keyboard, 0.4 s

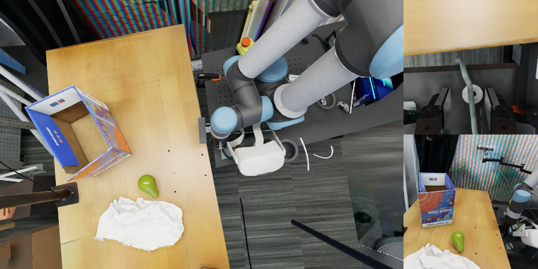R 66 948 159, 0 100 -1, -7 1 100, 31. Camera 899, 0 98 17, 100 0 0

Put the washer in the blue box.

> a1 f4
